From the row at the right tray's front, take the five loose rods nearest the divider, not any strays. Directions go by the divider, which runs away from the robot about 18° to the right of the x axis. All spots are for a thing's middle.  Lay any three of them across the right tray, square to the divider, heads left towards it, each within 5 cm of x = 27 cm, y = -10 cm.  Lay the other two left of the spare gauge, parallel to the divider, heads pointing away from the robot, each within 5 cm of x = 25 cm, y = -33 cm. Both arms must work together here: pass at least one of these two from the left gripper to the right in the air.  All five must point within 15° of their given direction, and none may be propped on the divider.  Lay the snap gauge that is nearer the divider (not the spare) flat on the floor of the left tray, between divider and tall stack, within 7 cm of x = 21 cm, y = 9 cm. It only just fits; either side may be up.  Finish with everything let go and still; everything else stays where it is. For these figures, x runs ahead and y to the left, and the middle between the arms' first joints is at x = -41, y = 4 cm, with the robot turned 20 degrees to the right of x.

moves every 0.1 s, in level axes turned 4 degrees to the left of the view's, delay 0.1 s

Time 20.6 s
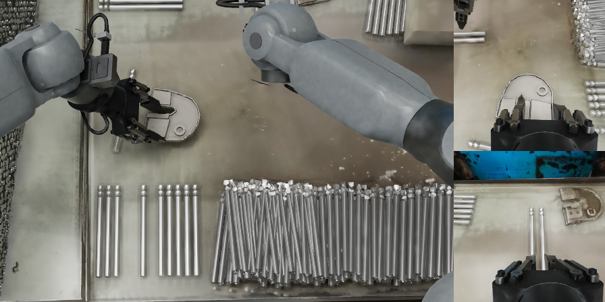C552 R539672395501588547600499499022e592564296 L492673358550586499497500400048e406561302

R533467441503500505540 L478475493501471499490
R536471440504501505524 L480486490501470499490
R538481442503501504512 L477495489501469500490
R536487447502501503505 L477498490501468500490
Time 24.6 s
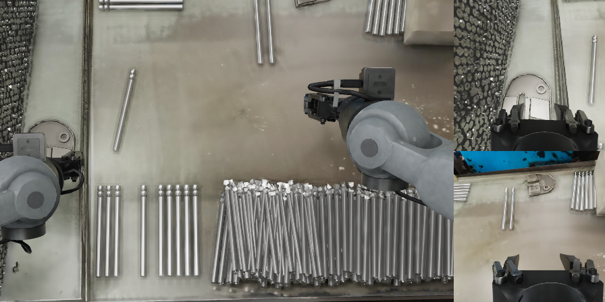C552 R560656360494584553600508499070e627557262 L447674348496588548600506499053e377572279

L537473452483501498463
L541488447481502498472e514504516
L541500447481502498491e517511519
L534516452483501498500
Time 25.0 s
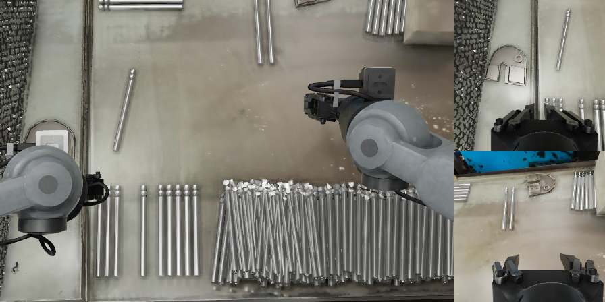C552 R560656360494584553600508499070e627557262 L459666332498596529600503498017e379569282

L528524462486501498500
L514524478492500499500
L506520491496500500500
L501511497
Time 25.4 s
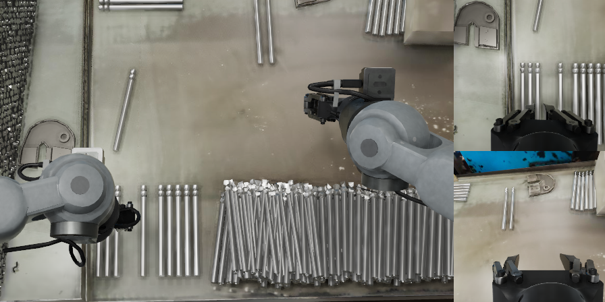C552 R560656360494584553600508499070e627557262 L470674316501600510600500496016e385575288

L501505498
L500501499
hold
L501506500
L501511500
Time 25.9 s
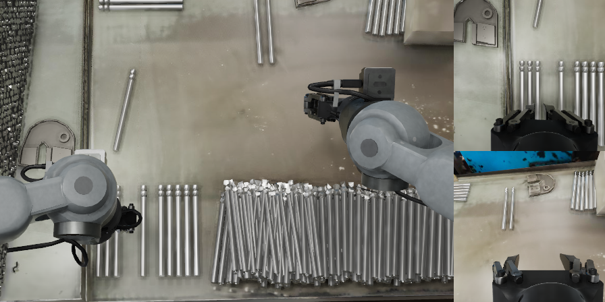C552 R560656360494584553600508499070e627557262 L470676316500600509600500496016e386576289

L500513499
L500511498500499500500
L500510499
L501509498
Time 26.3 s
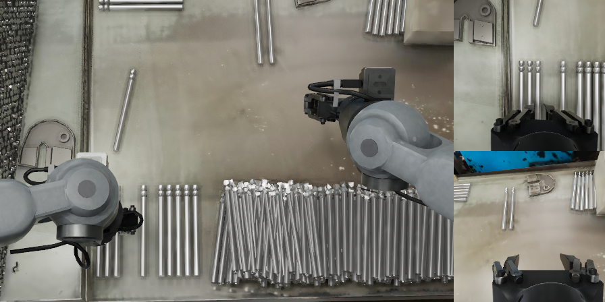C552 R560656360494584553600508499070e627557262 L470680316500600509600500497016e387577289

L500506499499500500484
L500503499499500500484
L500501499500500500491
L500501499500500500491
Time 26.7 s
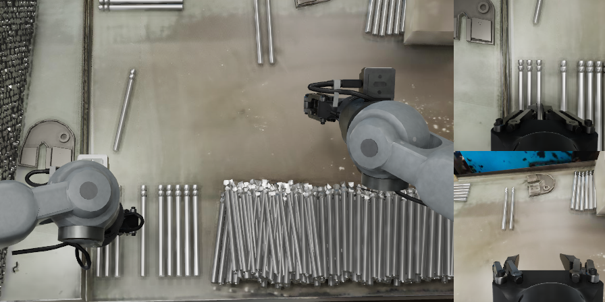C552 R560656360494584553600508499070e627557262 L471681316500600509600500497010e387578289

L500501499500500500491
L501495501500499500491
L501488502
L504477518501491498491
L506471533503483497491
L508473554505474496491
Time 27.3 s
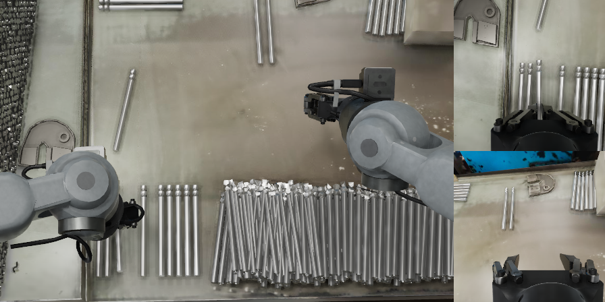C552 R560656360494584553600508499070e627557262 L471677317500600508600499502010e387577289

L511478563505470495491e513511509
L511485569506467495491e517521510
L512491567505466494491
L511497566505467494491
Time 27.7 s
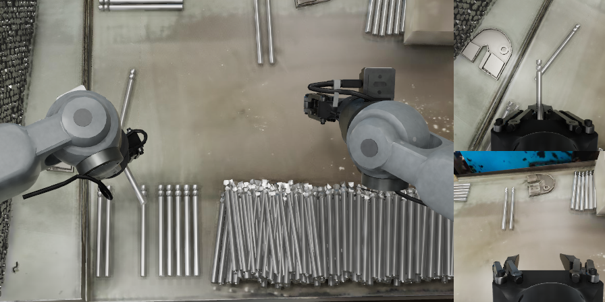C552 R560656360494584553600508499070e627557262 L475667344501598518588490547010e393580293

L510499568505466494491e531527513
L510503567505466494491e537534513
L511507565504466493491
L509511566504466494491
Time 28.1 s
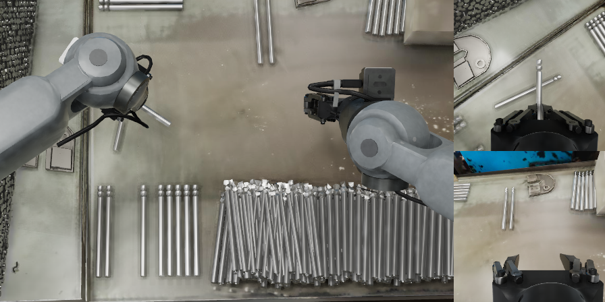C552 R560656360494584553600508499070e627557262 L480667371499597526555479581010e406590299

L508514567505466495491e558527513
L506521558504470496491e559530508
L506528546502474495491
L500526531501483497491
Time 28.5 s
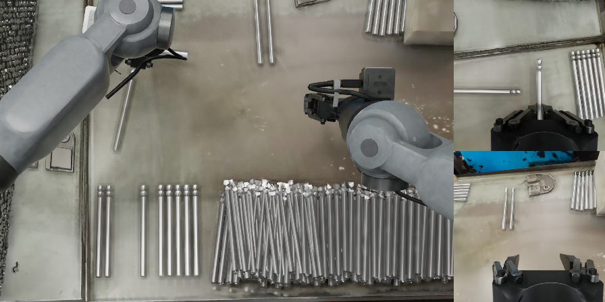C552 R560656360494584553600508499070e627557262 L484673396494595531515470594010e427598303

L498521517500490498491
L497516507500495499491e516511497
L500512502e511511496
L502507498
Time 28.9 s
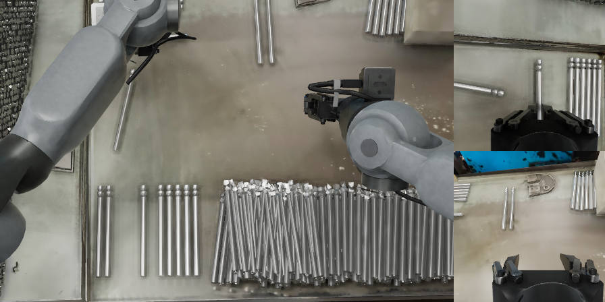C552 R560656360494584553600508499070e627557262 L484680402491594532502469595010e438602304

L501502500
hold
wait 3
L501500500500500500514
L501500500500500500507
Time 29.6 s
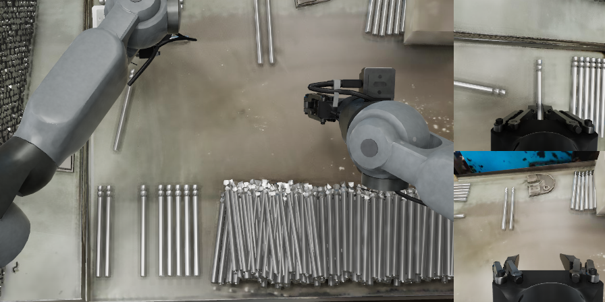C552 R560656360494584553600508499070e627557262 L484681402492595531502469595010e439603303

L501500500500500500505
hold
hold
hold
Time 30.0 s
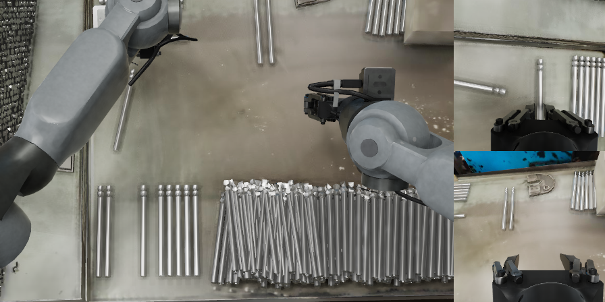C552 R560656360494584553600508499070e627557262 L484681402492595531502469595017e438603303

L499494497500501500500
L499488494499502500500
L496479478498510502500
L494474464498517503500
L492476449497526504500
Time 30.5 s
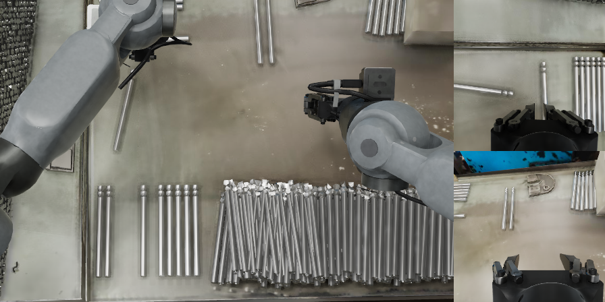C552 R560656360494584553600508499070e627557262 L483677398493595529507471595017e433602303

L493480438496532505500
L492487432495534505500
L492490431495535505500
L491494431495535505500
